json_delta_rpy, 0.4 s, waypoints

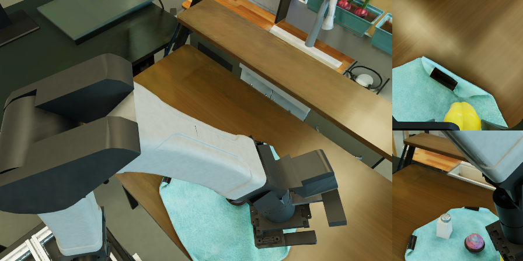R 282 -178 29, 29 -27 -92, -67 -74 1, 69. Camera 68 -212 619, 37 41 -83, 74 -67 0

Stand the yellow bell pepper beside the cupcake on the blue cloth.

{"arm": {"position": {"x": 2.5, "y": -3.8, "z": 6.8}, "rotation": {"roll": -0.8, "pitch": -0.8, "yaw": -0.3}, "grip": 0.90}}
